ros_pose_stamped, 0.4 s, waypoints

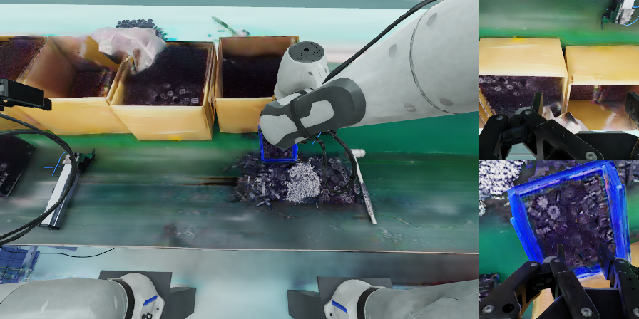R 501 -103 87, 13 1 -99, 25 97 4, 40. L 346 427 380, 46 0 -89, -2 100 -1, 88. Camera 67 13 713, 46 1 -89, 3 -100 0
right_pose: {position: {x: 0.5007, y: -0.1028, z: 0.0871}, orientation: {x: 0.128, y: 0.990, z: 0.011, w: 0.063}}
right_gripper: {position: 0.0403}
left_pose: {position: {x: 0.3464, y: 0.4269, z: 0.3801}, orientation: {x: -0.012, y: 0.972, z: -0.001, w: 0.235}}
left_gripper: {position: 0.0876}

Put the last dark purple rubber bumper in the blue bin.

right_pose: {position: {x: 0.4986, y: -0.1031, z: 0.0947}, orientation: {x: 0.128, y: 0.990, z: 0.011, w: 0.060}}
right_gripper: {position: 0.0401}
left_pose: {position: {x: 0.3463, y: 0.4269, z: 0.3802}, orientation: {x: -0.012, y: 0.972, z: -0.001, w: 0.235}}
